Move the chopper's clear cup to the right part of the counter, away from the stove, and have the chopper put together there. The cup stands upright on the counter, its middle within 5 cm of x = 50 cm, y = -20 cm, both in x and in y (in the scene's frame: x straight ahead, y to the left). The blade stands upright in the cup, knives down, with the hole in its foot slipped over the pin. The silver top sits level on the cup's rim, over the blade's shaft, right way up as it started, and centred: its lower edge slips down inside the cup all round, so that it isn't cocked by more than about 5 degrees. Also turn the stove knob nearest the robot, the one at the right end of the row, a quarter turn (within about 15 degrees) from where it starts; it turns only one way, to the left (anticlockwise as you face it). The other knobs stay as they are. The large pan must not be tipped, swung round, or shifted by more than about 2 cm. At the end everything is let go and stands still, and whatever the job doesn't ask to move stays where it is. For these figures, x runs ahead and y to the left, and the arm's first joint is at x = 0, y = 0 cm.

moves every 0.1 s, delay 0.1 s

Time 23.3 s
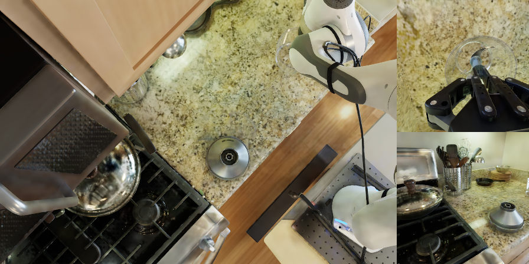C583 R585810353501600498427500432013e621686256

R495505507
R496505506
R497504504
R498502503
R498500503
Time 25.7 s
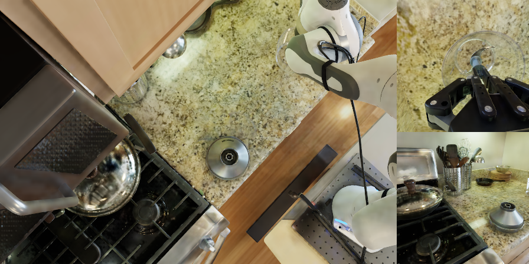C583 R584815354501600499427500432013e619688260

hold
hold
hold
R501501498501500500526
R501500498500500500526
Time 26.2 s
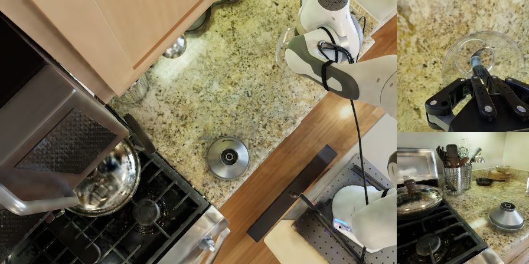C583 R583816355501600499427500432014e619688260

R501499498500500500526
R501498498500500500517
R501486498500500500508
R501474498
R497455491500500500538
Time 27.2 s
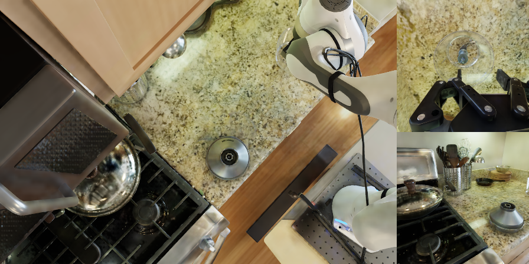C583 R576800347499600501428500431070e623684248

R464497421
R466497423
R467496425
R466495427
R466495428
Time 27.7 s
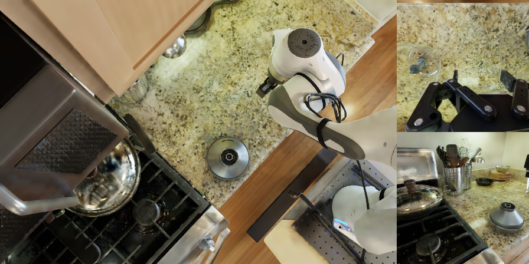C583 R559800320500600499428499430078e626682235

R465495429
R465496430
R464496430
R464496431
R464496432
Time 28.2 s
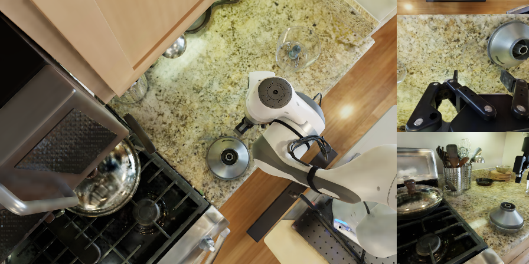C583 R543800293500600499428499430078e628681226

R465503436
R467509440
R477518459
R486525476
R493521491
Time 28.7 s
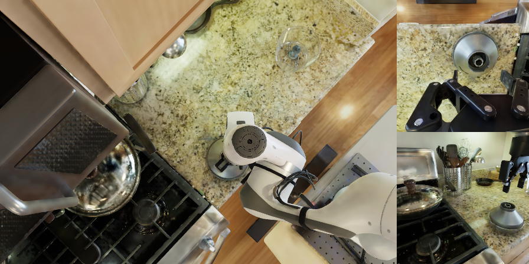C583 R531802271499600500428500430078e627682223

R496514498
R497507500
R497502501
R497500501
R497499501
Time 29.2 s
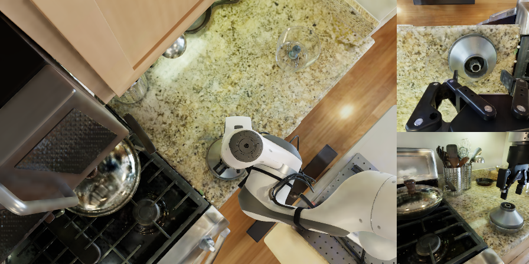C583 R530806269499600499428499431078e624682225

R497499501
R498499501
R498500502
R500500502
R501500503
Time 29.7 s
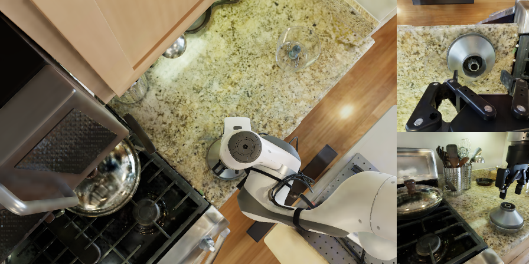C583 R529806269499600500427499432078e624682225

R501500502
hold
hold
hold
hold
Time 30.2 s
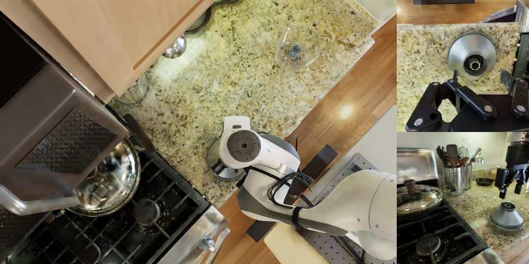C583 R529806270500600500427500431078e624682226

R507498508500500499460
R512496517500500499460
R524493535500500499460
R533489549500499499460
R541487561499499500460
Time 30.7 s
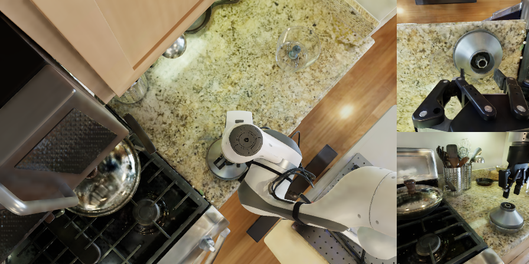C583 R532806275500600500426501432052e624682226

R546486565499498500460
R547487565499498500462
R546488563500497500471
R545491562500497500480
R544493561499497500489
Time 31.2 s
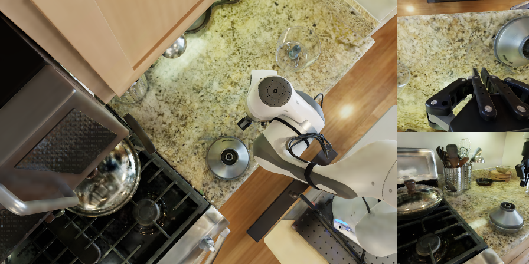C583 R547803298501600500426501433012e626682229

R543497561499497500500
R541500563498497500500
R540504564498497500500
R539507565498497500500
R539510566498497500500
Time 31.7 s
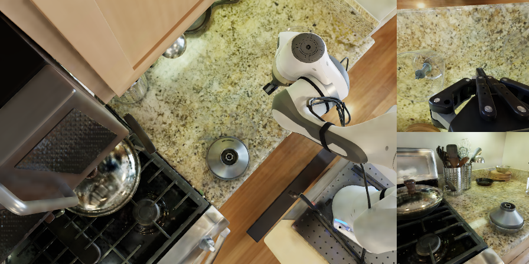C583 R566801325501600502426501433000e626682236

R538512567498497500500
R535513563498497500500
R531513559499497500500
R522511544
R514508531
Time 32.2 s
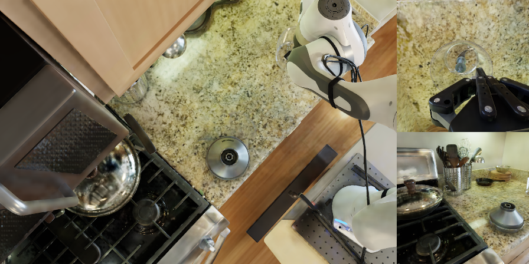C583 R581805347501600500426501433000e623684249

R505505517
R501501508
R499500503
R500499501
hold
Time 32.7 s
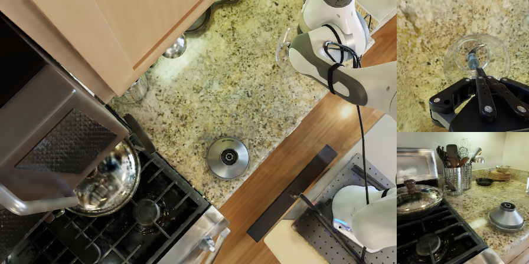C583 R583807353501600500426501433000e622686254

hold
hold
hold
hold
R497499499
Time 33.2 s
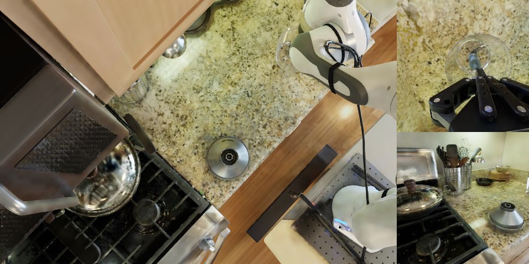C583 R584807354501600500427501431000e622686254

R497499499
R498499499
hold
hold
hold
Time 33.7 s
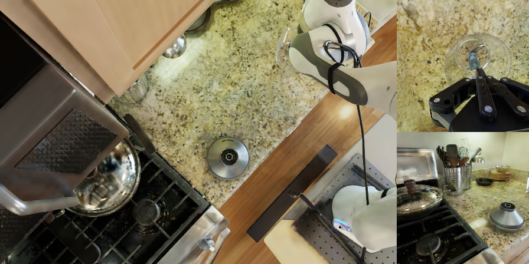C583 R584806354501600500428501431000e622686254

hold
hold
R500503500
R501507500
R501509500
R501511500
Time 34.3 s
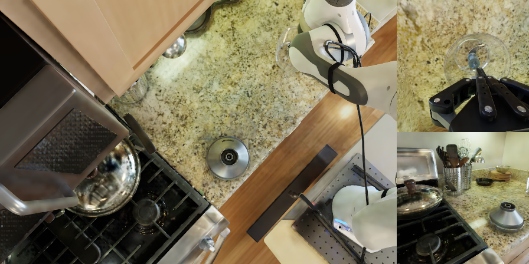C583 R584807354501600500427500431000e622686255

R500511500
R500510501
R500508502
R499507502
R499507503
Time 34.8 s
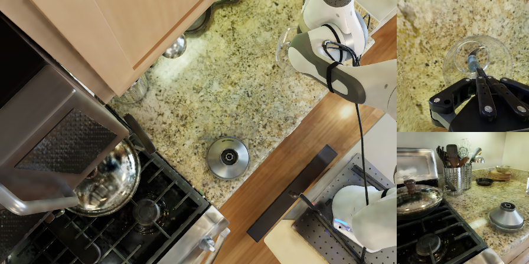C583 R584809353501600498427500431000e621686256

R499507503
R499507503
R499507503
R499507503
R499507503
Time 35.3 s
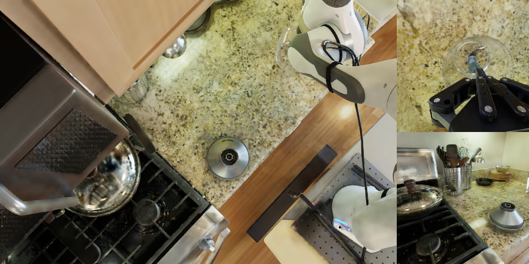C583 R584810353501600498427500431000e621686256

R499508503
R499508503
R499508503
R499508503
R499508503
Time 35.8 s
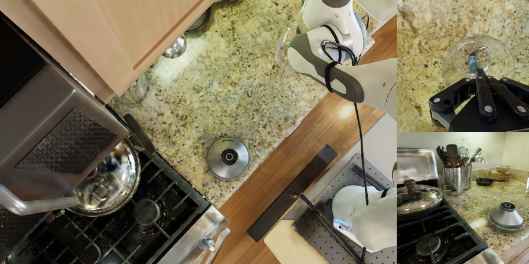C583 R584811353501600498427500431000e621687257

R499507503
R499507502
R499507502
R499507502
R499506502
R499506502
R499505502
R499505502
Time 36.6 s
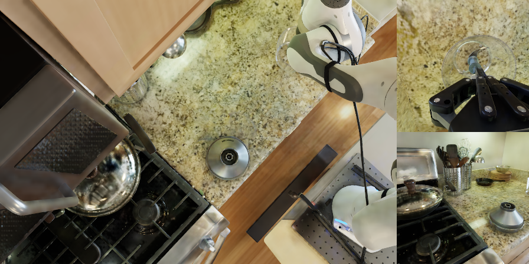C583 R584812353501600498427500431000e620687257

R500505501
R500503500
R501503499
R501503499
R501503498
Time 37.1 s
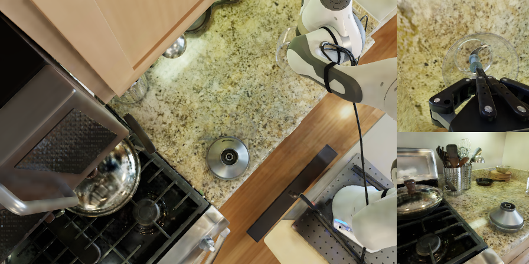C583 R583812354501600500427500431000e620687257

R501504498
R501505498
R501506498
R501507498
R501508498
R501509497
R501510497
R501511497
R501511497
R501511497
R501511497
R501511497
R501511497
R501511497
R501511497
R501511497
R501499497
R501487497
R497467489499500500540
R492448482499500500540
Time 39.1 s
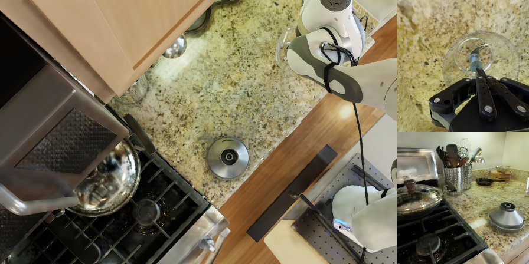C583 R583812355500600501427501431002e621687256

R480449461498500500540
R470458444498501499540
R463474429499502499540
R462487422499502498540
R464492420499502498540
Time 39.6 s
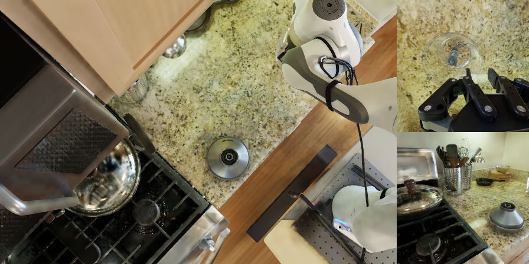C583 R572800342499600501429500430041e623683245

R466493423499503498532
R467492425500503499524
R467492427500503499515
R467492428501503499507
R467492429501503499500
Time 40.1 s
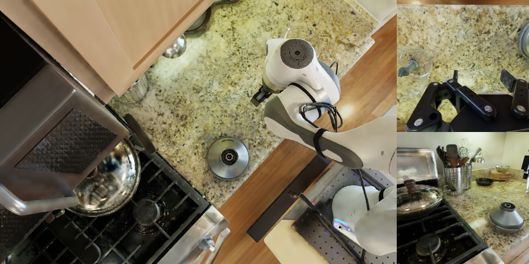C583 R555801314500600499429499430078e626682234

R467492430501503499500
R466492431501503499500
R466493432501503499500
R465493432501503499500
R467500436501503499500
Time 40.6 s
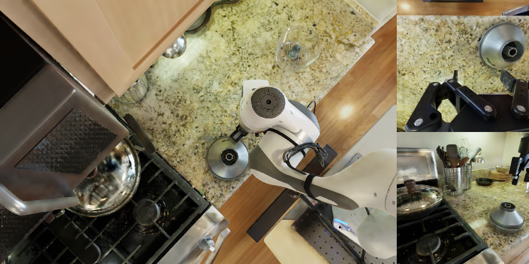C583 R539800288499600499429498430078e627682226

R469506440501503499500
R479514460501503499500
R487521477501503499500
R494518492501503499500
R497512499501503499500
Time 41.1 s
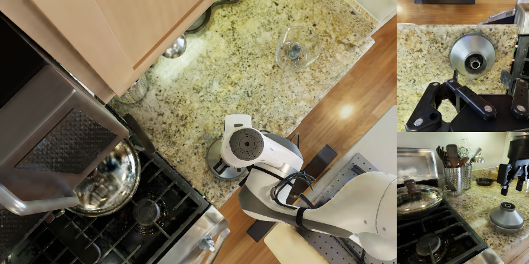C583 R530804269499600499429499430078e626682224

R498504501
R498499502
R499497502
R499497502
R499497502
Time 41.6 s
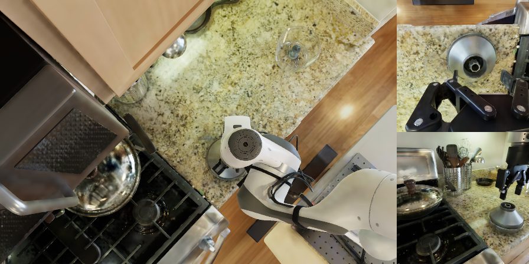C583 R530807269499600498428498431078e624682226

R499497503
R499497503
R500498503
R501498502
R502499501
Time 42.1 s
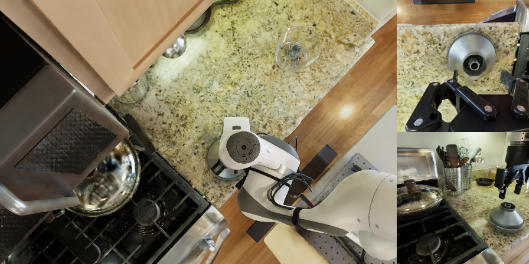C583 R529806269500600500427500432078e624682226

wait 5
R501509499
R501518500
R501524500
R500528500
R497528500
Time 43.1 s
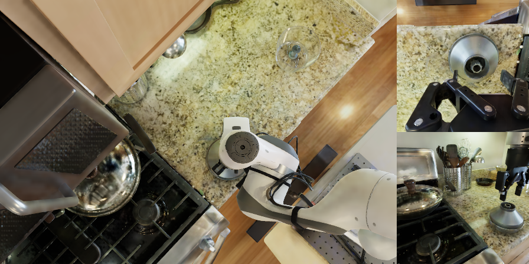C583 R530809269501600500427501431078e622682227

R496527500
R496521500
R496515501
R496510501
R496507501
